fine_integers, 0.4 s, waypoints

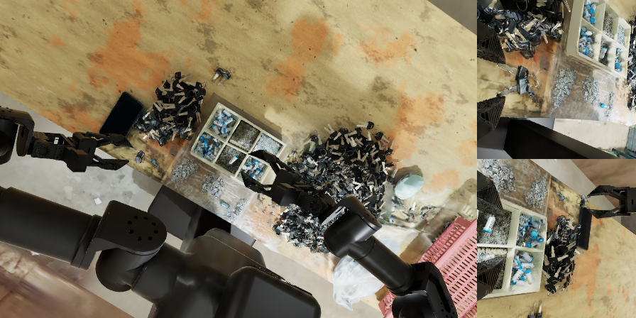R 187 77 117, -14 79 -60, 99 17 0, 55. L 14 392 57, 15 -70 -70, -98 -21 0, 44. Camera 350 209 1069, -17 -11 -98, 52 -85 0
18668,7711,11667,-15022,-17748,-7465,5466,1371,39244,5739,19639,-15858,8261,4414

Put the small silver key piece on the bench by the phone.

18640,7713,11654,-15022,-17740,-7451,5572,526,40167,1066,19677,-15861,8104,0
